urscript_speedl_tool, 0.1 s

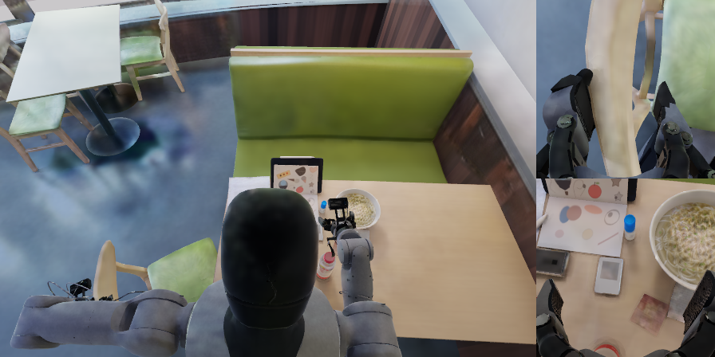R 252 1064 551, -7 58 81, 100 0 9, 121. L -689 1282 282, -22 85 48, 89 -3 46, 54. Camera 1275, -1 82 57, 100 1 0

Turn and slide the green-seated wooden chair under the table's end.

speedl(in_tool([0.000, 0.000, 0.000, 0.00, 0.00, 0.00]), a=5) # right
rq_move(0) # right
speedl(in_tool([0.026, 0.028, 0.019, -0.05, -0.02, 0.08]), a=5) # left
rq_move(145) # left
